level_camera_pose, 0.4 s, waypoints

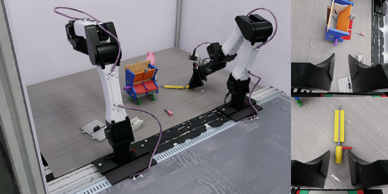R 230 719 1365, -85 52 9, 15 8 99, 43. L -131 546 1193, 74 53 41, 61 -26 -75, 35. Camera 745, 0 50 86, 100 0 0
R558680591415552509515508599043 L467637548574553541561474425035

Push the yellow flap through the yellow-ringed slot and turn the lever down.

R558680591416553510516507598042 L467636548574553542561474425035
